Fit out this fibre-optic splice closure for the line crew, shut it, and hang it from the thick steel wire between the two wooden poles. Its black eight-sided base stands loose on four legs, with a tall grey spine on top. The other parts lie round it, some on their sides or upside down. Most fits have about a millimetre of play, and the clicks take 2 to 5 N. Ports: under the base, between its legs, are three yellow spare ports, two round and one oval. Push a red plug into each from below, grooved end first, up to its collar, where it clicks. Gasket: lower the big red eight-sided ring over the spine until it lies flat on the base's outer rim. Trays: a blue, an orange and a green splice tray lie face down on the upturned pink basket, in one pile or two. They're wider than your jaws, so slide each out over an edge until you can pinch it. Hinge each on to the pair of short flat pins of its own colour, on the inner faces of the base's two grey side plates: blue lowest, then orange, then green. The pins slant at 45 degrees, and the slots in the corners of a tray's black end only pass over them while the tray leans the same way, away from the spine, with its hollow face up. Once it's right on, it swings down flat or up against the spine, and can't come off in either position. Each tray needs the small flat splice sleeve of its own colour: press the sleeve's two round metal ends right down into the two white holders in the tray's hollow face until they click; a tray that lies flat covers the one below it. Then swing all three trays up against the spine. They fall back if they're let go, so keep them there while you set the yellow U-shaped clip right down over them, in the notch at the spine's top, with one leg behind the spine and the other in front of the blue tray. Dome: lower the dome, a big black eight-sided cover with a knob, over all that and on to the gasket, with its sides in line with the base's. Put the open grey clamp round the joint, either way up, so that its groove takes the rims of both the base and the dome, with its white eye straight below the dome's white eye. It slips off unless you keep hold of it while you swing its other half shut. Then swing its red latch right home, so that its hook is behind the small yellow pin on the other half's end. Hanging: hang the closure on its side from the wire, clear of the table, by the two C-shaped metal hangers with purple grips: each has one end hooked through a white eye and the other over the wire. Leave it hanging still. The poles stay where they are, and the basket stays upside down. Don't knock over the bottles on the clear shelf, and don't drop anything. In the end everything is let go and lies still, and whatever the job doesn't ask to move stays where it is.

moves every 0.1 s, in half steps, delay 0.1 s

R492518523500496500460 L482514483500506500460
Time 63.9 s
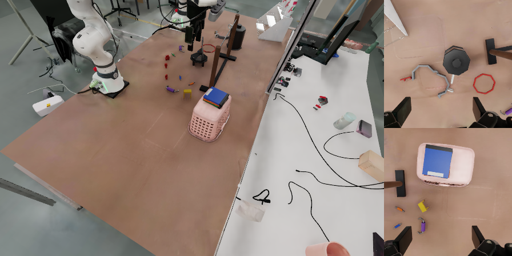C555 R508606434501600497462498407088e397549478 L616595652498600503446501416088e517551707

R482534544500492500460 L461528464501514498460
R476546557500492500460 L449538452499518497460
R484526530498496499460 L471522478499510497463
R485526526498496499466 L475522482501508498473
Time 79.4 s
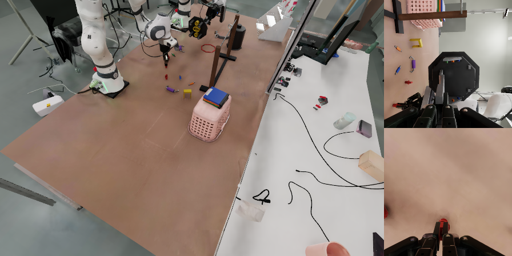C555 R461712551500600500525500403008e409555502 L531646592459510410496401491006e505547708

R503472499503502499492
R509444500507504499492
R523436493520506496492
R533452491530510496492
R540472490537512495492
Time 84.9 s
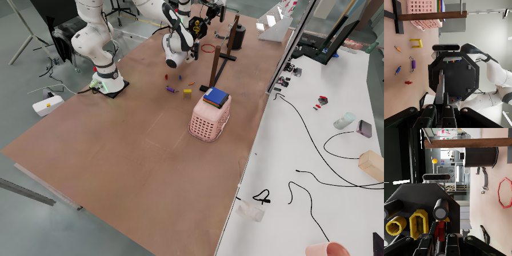C555 R515654558542498591501600501018e418558479 L531646593459510409496401491006e505547708

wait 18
R491500482
R480500462
R470502442497500501500
R464504439 L506500501
R456510475481492498512 L504500502
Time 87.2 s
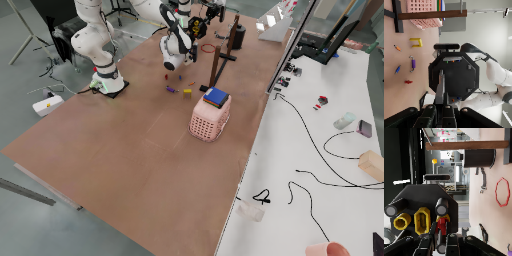C555 R512654551542499591501600501018e416557479 L531646592459510410496401491006e505547708

R449518505469486495512
R449520520462484496510
R449520520464486496500
R450526512465486495500
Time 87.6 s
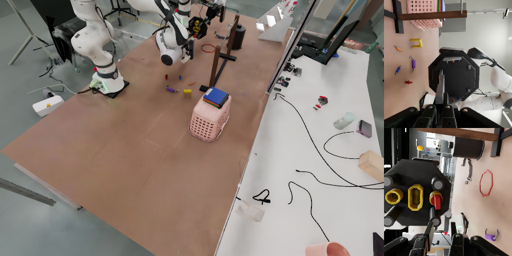C555 R502657552533517593506598480030e406552483 L531646592459510409496401491006e505547708

R450524512465486495500
R449524514465486495500
R449522514462488496500
R454526514464486496500
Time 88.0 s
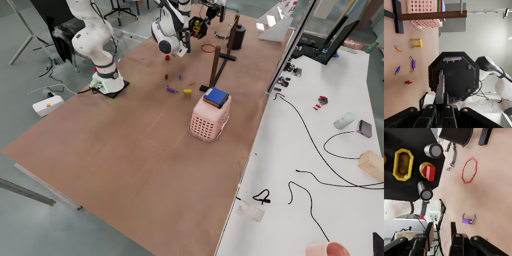C555 R492662556525538589514590458030e396549489 L531646592459510410496401491006e505547708

R456528515464486496500
R458532514464486496500
R459532512464486496500
R461530517463484498500
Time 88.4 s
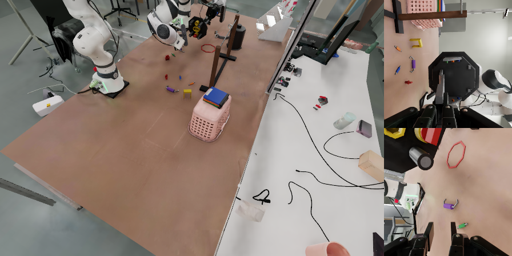C555 R483668560517559579522575438030e388547494 L531646592459510410496401491006e505547708

R464534516463486498500
R468536516463486498500
R468538516463484498500
R472540518465484499500
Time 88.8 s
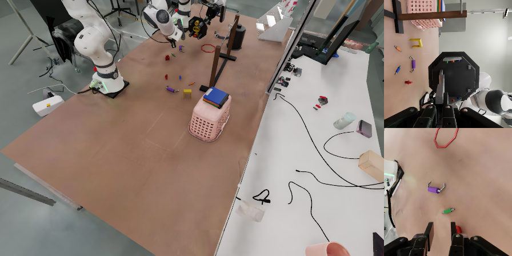C555 R475674565510577562532557424030e385547498 L531646592459510410496401491006e505547708

R475542519465486499500
R478544518465484499500
R478544518463484498500
R480546519464486501500
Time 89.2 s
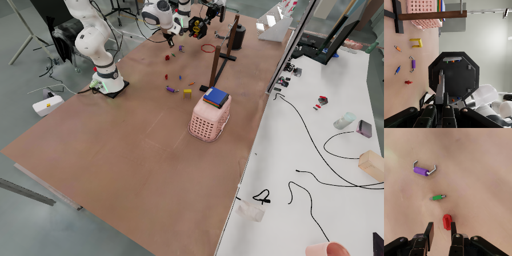C555 R469683570505590543543537417030e389548499 L531646592459510410496401491006e505547708

R480546519462486500500
R485542517467486500500
R489536515470486499500
R490530511476490500500
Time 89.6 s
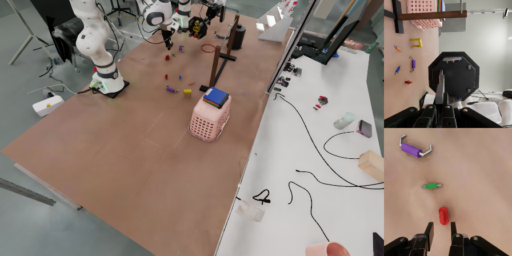C555 R464691575501598521552517416030e399551500 L531646592459510410496401491006e505547708

R499514502487496499500
R498512499489496499500
R496514498487496499500
R496516505487496500500
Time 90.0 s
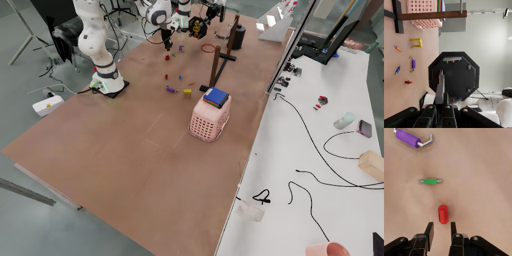C555 R462695577500599511556509417030e405553501 L531646592459510410496401491006e505547708

R498514504489496499500
R501512498491496500500
R497512501489496499500
R497512501489496499500
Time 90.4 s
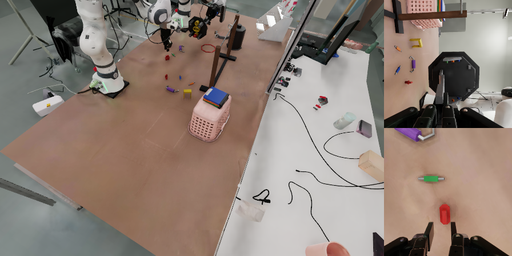C555 R461697578500600504558503419030e408555503 L531646592459510410496401491006e505547708

R501508498494498499500
R503506495
R504502491
R503502495
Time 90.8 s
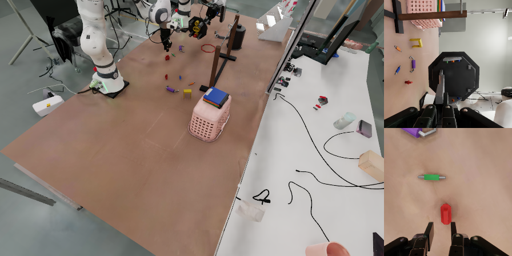C555 R460698579500600500559500420030e410556505 L531646592459510410496401491006e505547708

R503502495
R503502495
R503502495
hold
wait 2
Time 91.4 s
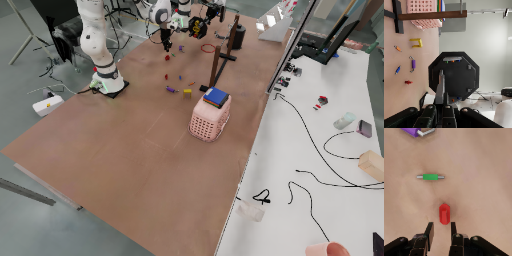C555 R461698578500600500560500420030e410556505 L531646592459510410496401491006e505547708

hold
R502524501
R502546501500498500500
R501556503
R505544504
R505524504
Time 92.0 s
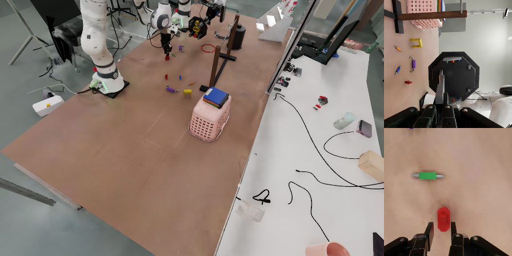C555 R461707578500600500560500420030e416560506 L531646592459510410496401491006e505547708

R500522504
R501516503
R504512502
R504506502
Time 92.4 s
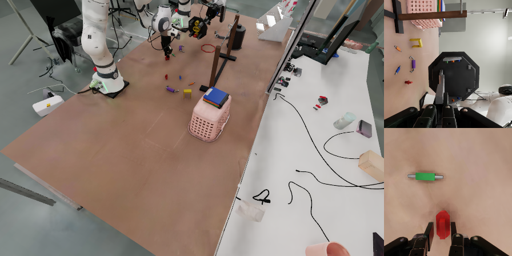C555 R461711578500600500560500420030e419562508 L531646592459510410496401491006e505547708

R501508503
R501506503500500500470
R501502503500500500470
R501500503498500499473
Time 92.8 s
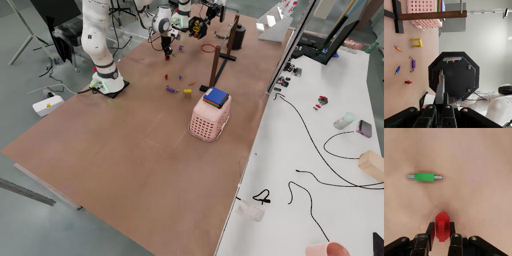C555 R461712578500600500560500420022e419562508 L531646592459510410496401491006e505547708

R499500502498500499483
R500500500500500500491
R500500500500500500491
R501500498500500500491
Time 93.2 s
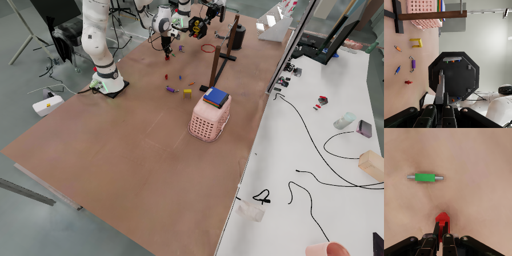C555 R461712579501600500561500420009e419562508 L531646592459510410496401491006e505547708

hold
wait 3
R502470496502502501491
R502442492506504501491
R508422473519508502492
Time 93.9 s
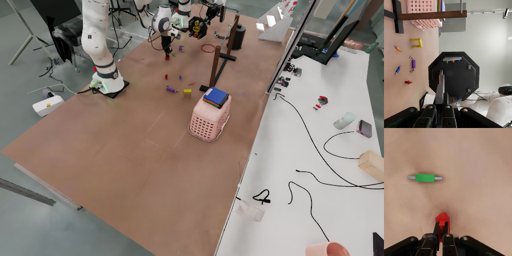C555 R461709579500600501560501420009e417561507 L531646592459510410496401491006e505547708

R510430456530514503492
R515442445536516504492
R510448456531514504491
R501462478522508504492
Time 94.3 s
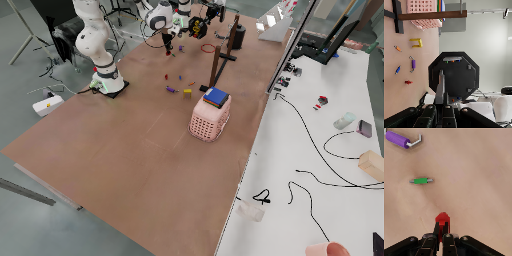C555 R465695570500598521551518416009e404552498 L531646592459510410496401491006e505547708

R503464479521508503492
R504474482516506503492
R511460467523510502491
R512450466530514503492
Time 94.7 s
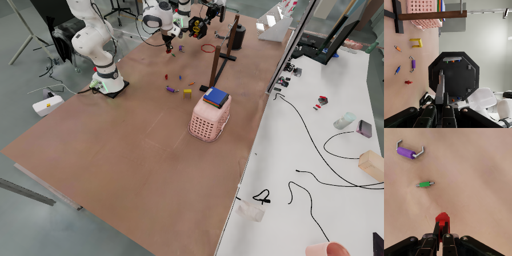C555 R466688565499594534545531416009e392549499 L531646592459510410496401491006e505547708

R518438453537516502492
R520440457537516502492
R520448463536516504492
R524454467536514504492
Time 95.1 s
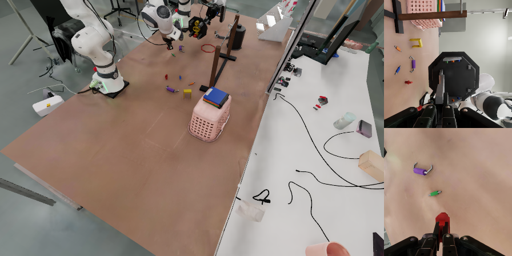C555 R470677556504583556533552421009e379548501 L531646592459510410496401491006e505547708

R528452469534514503492
R532452473534516503492
R532454475534516503492
R534458478534516503492
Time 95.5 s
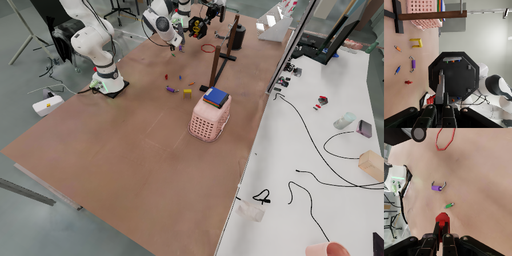C555 R476667550509567574523571433009e378547498 L531646592459510410496401491006e505547708

R538462480534516503492
R543464487534516503492
R547464489534516503492
R550468492534516503492
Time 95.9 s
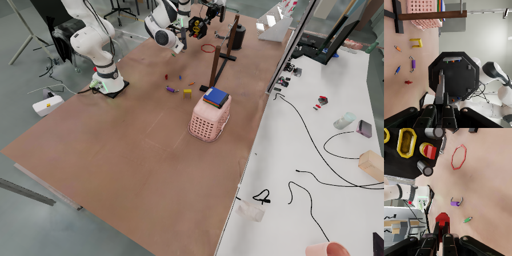C555 R484659546518547586513586451009e384547494 L531646592459510410496401491006e505547708

R551470495534516503492
R554470497534516503492
R554470497534516503492
R534484498522510501492
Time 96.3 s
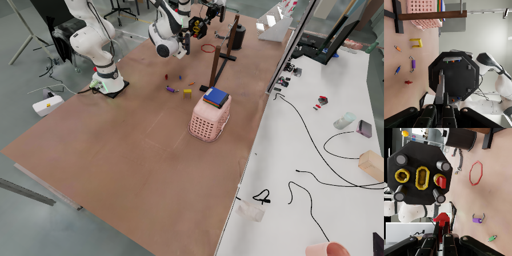C555 R493653545527528592507595470009e393548488 L531646592459510410496401491006e505547708

R528488497518508500492
R530480501519510502492
R537478497522510501492
R520492496513504501492
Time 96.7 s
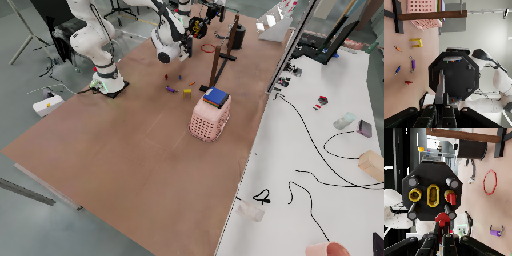C555 R501648545535511593503599487009e399550484 L531646592459510410496401491006e505547708

R516492499509504500492
R515490500509506500492
R517488501511506501492
R515494500511504501492
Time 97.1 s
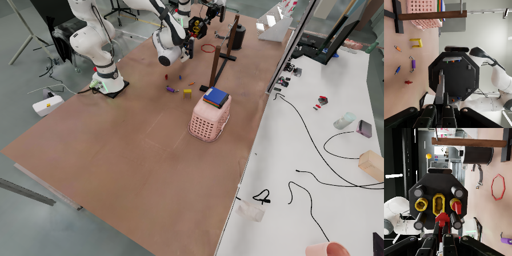C555 R505647545539504592502600494009e403551482 L531646592459510410496401491006e505547708

R516492499509504500492
R515492496509504500492
R514492498508504502492
R510494498506502501492
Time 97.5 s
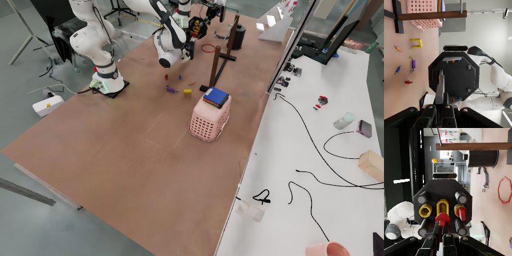C555 R507645544541499591502600500009e405552481 L531646592459510410496401491006e505547708

R504498500
hold
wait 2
R510500516
R518500533502502496492
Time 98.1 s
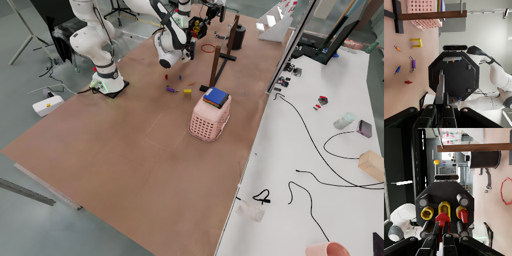C555 R509645544542497591501600503009e406552480 L531646592459510410496401491006e505547708

R524500544
R517502539
R513498519
R511500514
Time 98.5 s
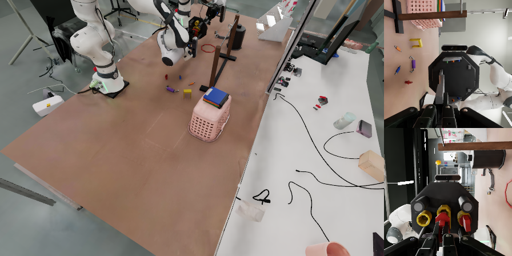C555 R512644552543496590503600503009e409553481 L531646592459510410496401491006e505547708

R509502518
R507502514
R506500511
R507498510
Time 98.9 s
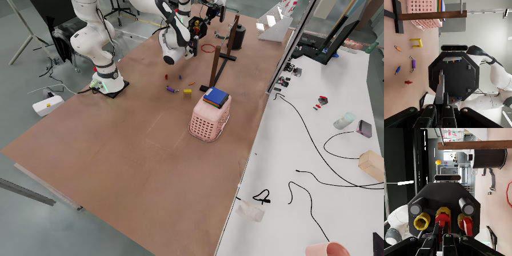C555 R513645554543496590503600503009e410554481 L531646592459510410496401491006e505547708

R507498512
R508500515
R507500512
R507500514
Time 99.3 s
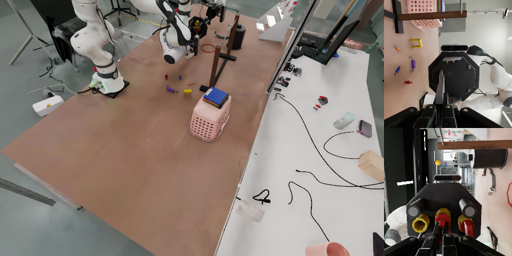C555 R514644556543496590503600503009e411554481 L531646592459510409496401491006e505547708

R506500511
R506500507
R504498506500500500514
R504498506500500500510
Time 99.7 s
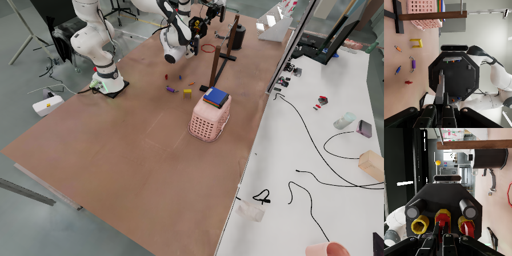C555 R515644557543496590503600503009e412554481 L531646593459510409496401491006e505547708

R502498505500500500509
R500500504
R500502504
R500500504
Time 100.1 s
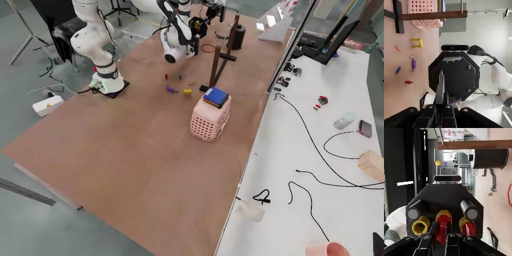C555 R515644557543496590503600503018e411554481 L531646593459510410496401491006e505547708

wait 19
R491500482
R481502460
R472506441497500501500
R470506437495500502500 L505504503
R480524462482500511524 L504502502
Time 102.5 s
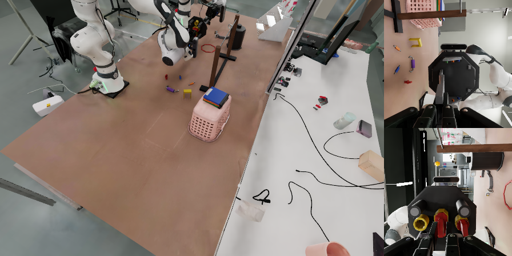C555 R512646550544497590502600502018e409553481 L531646592458510410496400491006e505547708

R491538482470500517524
R499544493464502521522
R499542493467502520512
R499546484467502520500
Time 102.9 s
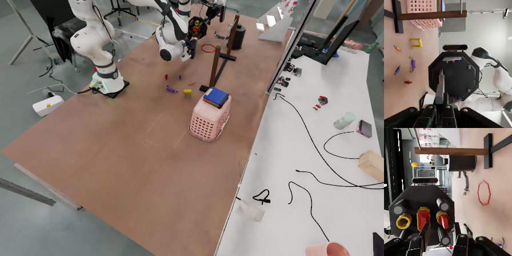C555 R511653546544521587491598481041e403551484 L531646592459510410496401491006e505547708

R499546484467502520500
R494546484464502521500
R487544485464502521500
R479544479465502519500
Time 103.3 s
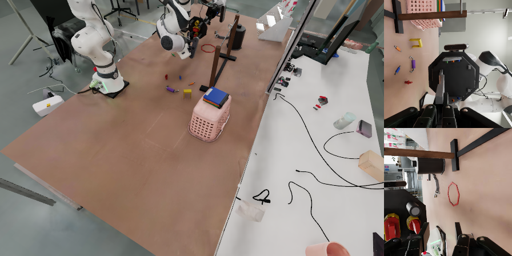C555 R510663544540548578477588458043e400550488 L531646592459510410496401491006e505547708

R474544475467502520500
R463546470466504522500
R457546469464504521500
R449544467465502519500
